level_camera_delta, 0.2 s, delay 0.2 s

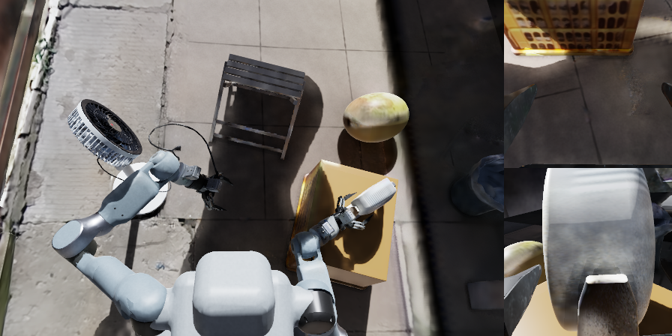R 504 1342 359, 83 9 55, 55 1 -83, 100. L -12 1349 376, 73 66 -17, -23 0 -97, 101. Camera 1749, 5 94 35, 100 -5 0

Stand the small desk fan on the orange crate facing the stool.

R482494488501500500501 L500500500500500500501
